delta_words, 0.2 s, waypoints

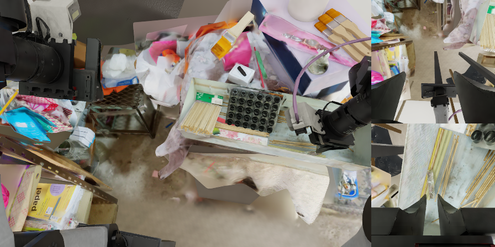R 272 631 212, -42 90 -13, -4 13 99, 20. L -239 406 260, 6 87 49, 99 1 -15, 87. Camera 716, -7 91 41, 100 8 0

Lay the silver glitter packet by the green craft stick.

R left 1 down 9 near 4 tipnear 1 ccw 2 tipleft 1 close 1 L right 0 tipaway 0 open 1
